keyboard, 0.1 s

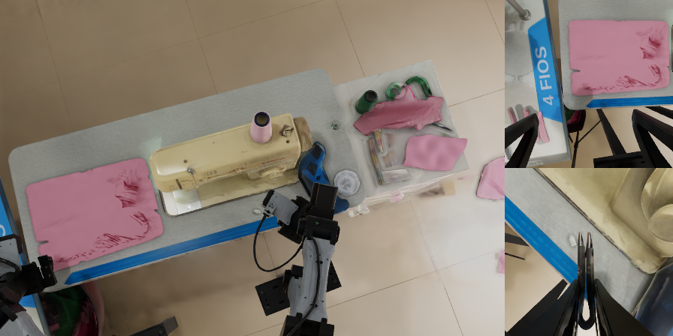R 77 1418 126, -42 87 25, 48 -3 88, 18. L -501 1265 -6, -10 92 38, 96 -1 27, 98. Camera 1487, 0 99 17, 100 0 0

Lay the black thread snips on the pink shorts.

R> w1 x18
